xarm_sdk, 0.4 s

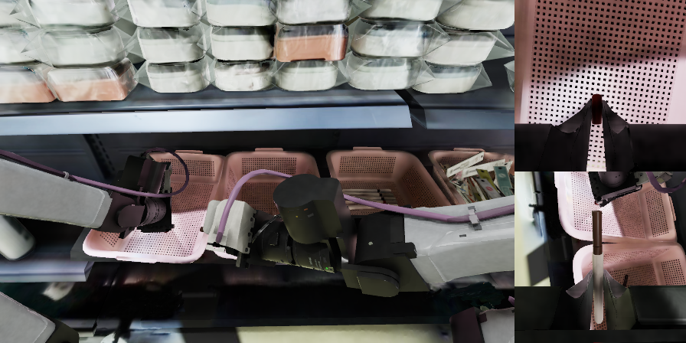R 179 45 144, 42 82 -39, 84 -18 51, 10. L 318 235 11, 68 2 -73, 2 -100 -1, 11. Camera -94 5 532, 76 0 -65, -1 -100 -1
right.set_servo_cartesian([178.5, 44.8, 144.4, 127.3, -49.7, 122.7])
right.set_gripper_position(102)
left.set_servo_cartesian([317.7, 234.9, 10.6, -179.0, -42.9, 0.6])
left.set_gripper_position(109)

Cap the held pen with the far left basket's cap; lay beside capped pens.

right.set_servo_cartesian([170.6, 54.4, 158.3, 145.8, -66.0, 91.5])
right.set_gripper_position(0)
left.set_servo_cartesian([325.7, 214.2, 55.8, -192.9, -45.0, 6.7])
left.set_gripper_position(0)
